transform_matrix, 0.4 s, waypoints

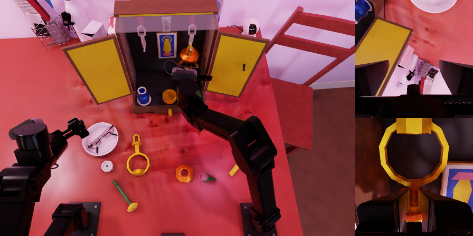R 546 -61 202, 100 -8 3, 7 100 3, 14. L 255 307 224, 76 0 -64, -33 86 -39, 81. Camera -5 -4 861, 43 -2 -90, 0 -100 2
right matrix: 0.032 0.074 0.997 0.546 0.026 0.997 -0.075 -0.061 -0.999 0.029 0.030 0.202; gripper: 0.014
left matrix: -0.553 -0.331 0.765 0.255 -0.509 0.861 0.005 0.307 -0.660 -0.386 -0.644 0.224; gripper: 0.081

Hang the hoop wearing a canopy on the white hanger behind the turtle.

right matrix: 0.032 0.074 0.997 0.546 0.025 0.997 -0.075 -0.061 -0.999 0.027 0.031 0.200; gripper: 0.029
left matrix: -0.554 -0.332 0.764 0.255 -0.509 0.861 0.005 0.307 -0.659 -0.386 -0.646 0.224
